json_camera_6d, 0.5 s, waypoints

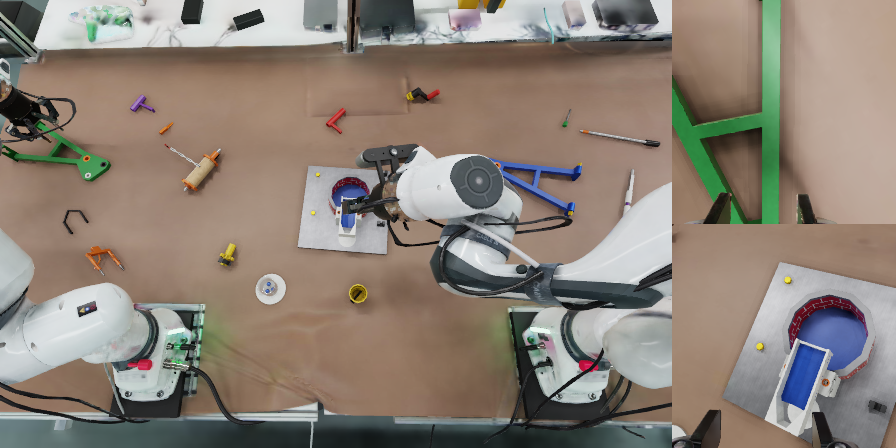R 57 -40 743, -36 3 93, 92 -18 36, 58. L -856 -275 1006, 1 32 95, 52 -81 27, 42. Camera 930, -3 -33 -94
{"right": {"position": [0.057, -0.040, 0.743], "rotation": [-0.181, -0.983, -0.040, 0.916, -0.183, 0.357], "gripper": 0.058}, "left": {"position": [-0.856, -0.275, 1.006], "rotation": [-0.856, -0.487, 0.172, 0.517, -0.812, 0.272], "gripper": 0.042}}

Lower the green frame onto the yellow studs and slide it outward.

{"right": {"position": [0.056, -0.040, 0.743], "rotation": [-0.181, -0.983, -0.040, 0.915, -0.183, 0.358], "gripper": 0.059}, "left": {"position": [-0.852, -0.251, 1.076], "rotation": [-0.859, -0.484, 0.171, 0.513, -0.814, 0.273], "gripper": 0.041}}
